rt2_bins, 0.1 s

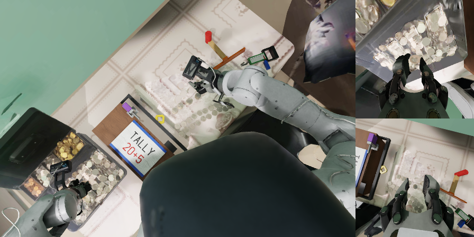R 440 -124 191, 50 50 -71, 71 -71 0, 36. L 206 393 83, 20 -1 -98, 1 -100 1, 22. Camera 190 20 1054, 15 -5 -99, -32 -95 0

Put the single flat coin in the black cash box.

0 128 128 128 128 128 128 178 130 128 125 128 128 128 255
